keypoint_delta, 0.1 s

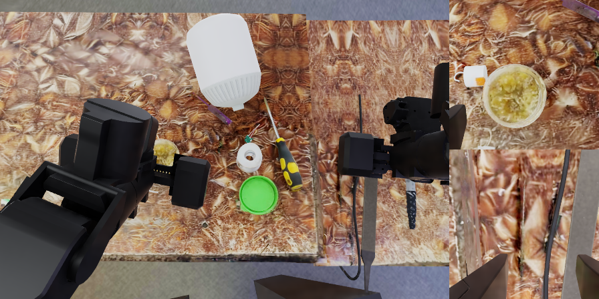R 258 518 158, -3 97 23, 99 5 -9, 33. L -108 458 151, 9 81 58, 98 4 -19, 73. Camera 636, 0 94 33, 100 0 0

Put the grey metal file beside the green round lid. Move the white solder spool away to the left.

R526544506511507463501503456 L549529519514509471511510494
